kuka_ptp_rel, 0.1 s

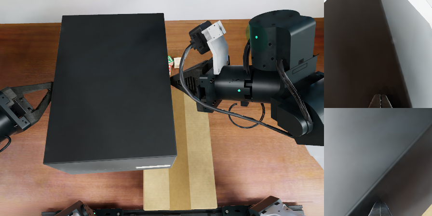R joints 26 78 95 -53 -37 11, 269 0 400, 30 82 -48, 68 -54 -50, 0. L joints 30 60 83 -66 61 -12, 256 230 407, 74 -57 -35, -14 -64 75, 0. Camera 71 31 785, 35 -1 -94, -2 -100 0

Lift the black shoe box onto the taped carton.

R: PTP_REL {A1 -2.64, A2 -1.74, A3 -1.22, A4 -1.80, A5 -1.91, A6 -1.42}
L: PTP_REL {A1 -4.57, A2 -0.90, A3 -0.82, A4 2.06, A5 -2.63, A6 -3.57}
